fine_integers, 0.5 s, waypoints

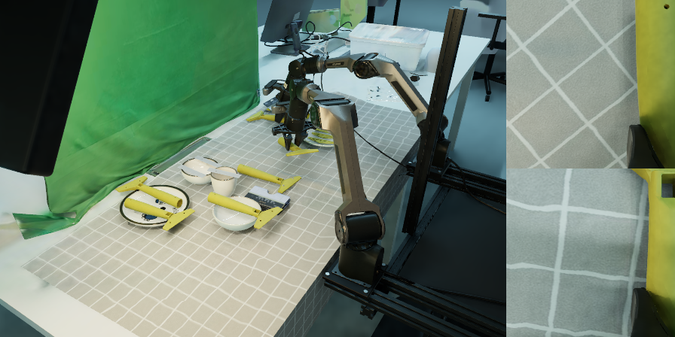R 553 -282 20, 30 5 -95, 17 -99 0, 26. L 376 -65 50, 19 -16 -97, -62 -78 0, 24. Camera -250 1087 746, 48 -71 -52, -83 -56 0
55331,-28214,1964,-30706,-2651,-4825,2559,37578,-6471,5027,28660,-10005,3576,2424

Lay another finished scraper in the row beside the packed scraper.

55323,-28223,1955,-30711,-2654,-4820,1446,39592,-5635,5705,24800,-14881,3880,1328
